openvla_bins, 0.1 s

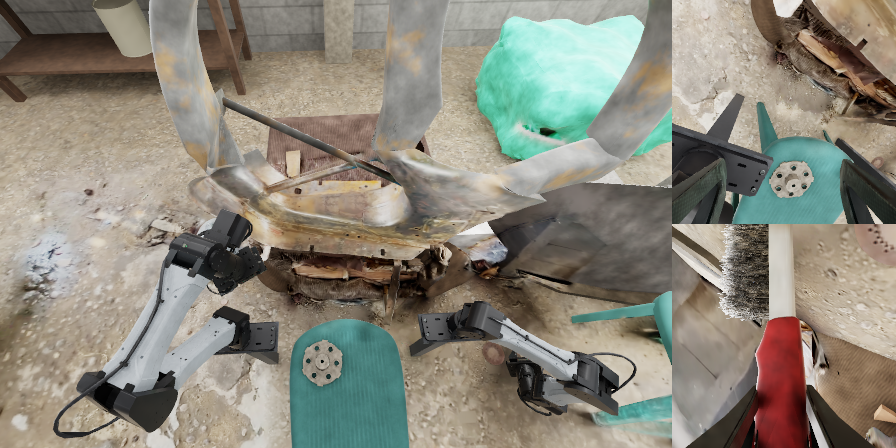R 705 486 1103, 36 -41 84, -83 27 48, 30. L -226 130 738, 7 32 94, 86 -50 11, 74. Camera 1379, 0 -52 -86

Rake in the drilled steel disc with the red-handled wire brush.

128 128 127 128 128 128 0 128 128 128 128 128 128 192
